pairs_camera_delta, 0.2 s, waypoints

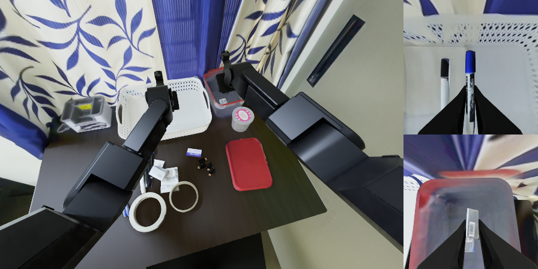R 94 -198 682, -15 -2 99, 96 -25 14, 22. L -141 -110 648, -10 1 99, 98 -17 10, 15. Base. Camera 553, 0 -50 -86

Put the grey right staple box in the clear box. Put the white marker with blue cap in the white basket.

R: position x=-2 y=+0 z=+0 rotation rx=-0.2 ry=+0.1 rz=-0.2 grip=-10 | L: position x=+0 y=+0 z=+0 rotation rx=+0.1 ry=-0.1 rz=+0.0 grip=-8 | base forward=+0 left=+0 turn_left=+0.0
